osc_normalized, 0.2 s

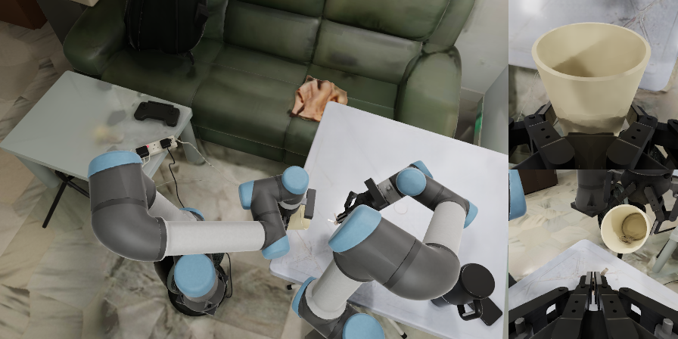R 343 -121 436, -56 62 -55, 75 67 0, 3. L 295 67 404, -1 6 -100, -99 -17 0, 79. Camera -197 -6 1645, 45 16 -88, 34 -94 0

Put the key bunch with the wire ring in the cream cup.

[0.002, -0.004, -0.007, -0.003, -0.002, 0.011, 1.00, 0.000, 0.000, 0.000, 0.000, 0.000, 0.000, -0.14]
